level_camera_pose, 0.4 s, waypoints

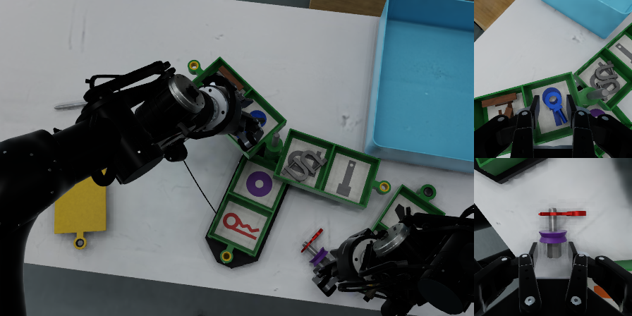R 167 993 60, -25 97 1, 69 17 70, 46. L 27 877 312, 45 85 28, 48 3 -88, 38. Camera 1019, 0 97 25, 100 0 0
R542748265475597501569517570046 L507719328545585528548503412038

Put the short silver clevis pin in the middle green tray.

R542749265475597501569517570000 L507719328544585528549504413038
